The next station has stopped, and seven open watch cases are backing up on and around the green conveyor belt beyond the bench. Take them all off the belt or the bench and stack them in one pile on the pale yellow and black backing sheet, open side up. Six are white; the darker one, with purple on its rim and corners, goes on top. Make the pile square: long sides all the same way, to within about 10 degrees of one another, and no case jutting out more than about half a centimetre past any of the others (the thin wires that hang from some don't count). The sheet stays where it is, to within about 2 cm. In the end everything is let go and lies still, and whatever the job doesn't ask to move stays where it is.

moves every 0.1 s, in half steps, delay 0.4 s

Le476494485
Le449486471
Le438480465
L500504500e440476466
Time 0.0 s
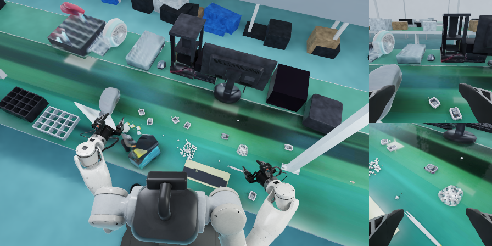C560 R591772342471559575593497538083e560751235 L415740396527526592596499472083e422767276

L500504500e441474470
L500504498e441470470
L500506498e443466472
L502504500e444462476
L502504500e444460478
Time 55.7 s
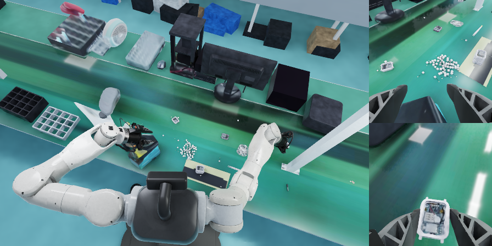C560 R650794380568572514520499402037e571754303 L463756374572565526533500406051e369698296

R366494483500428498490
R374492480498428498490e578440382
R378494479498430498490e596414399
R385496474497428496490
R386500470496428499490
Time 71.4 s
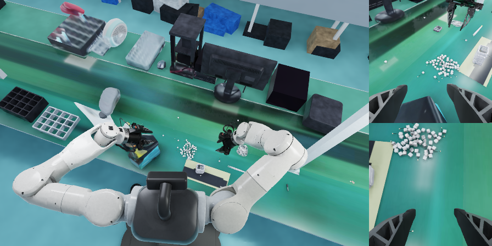C560 R558789379454588510523500597053e587671322 L463756374572565526533500406051e369698296

R522512527e499532508
R507506509
hold
hold
hold
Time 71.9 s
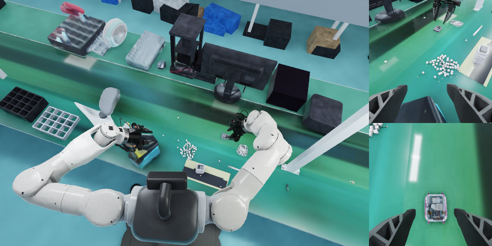C560 R572794397455588513527500596053e585685330 L463756374572565526533500406051e369698296

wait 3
R494510501
R488520502
R484530502
R484536504
R490534503
R496528501
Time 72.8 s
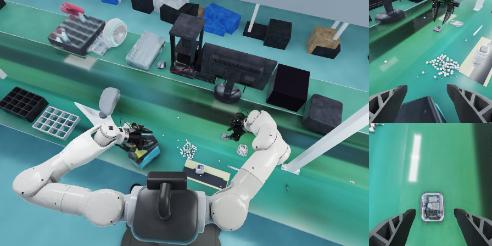C560 R572796397455588513527500596053e584687331 L463756374572565526533500406051e369698296

R500516500
R500508500
R500502502500498500460
R500500502500498500460e489498508
R500500500500500500462e489496508
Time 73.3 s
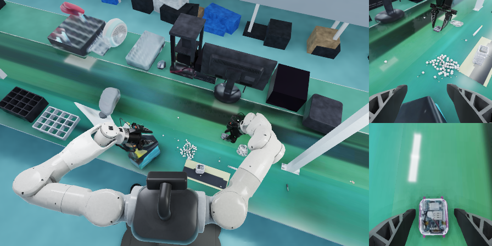C560 R569803398455588513527500596053e582692334 L463756374572565526533500406051e369698296

R506502497500500498467
R504500499500500498467
R502500500500500500467
hold
hold
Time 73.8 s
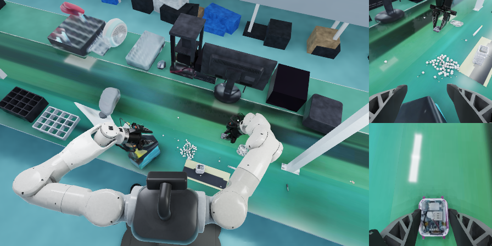C560 R569804398454588513527500596035e581692335 L463756374572565526533500406051e369698296

R502490500
R502480500
R501462494
R498448488
R479444465502498498490
R463448441502494498490
R443456411498492502490
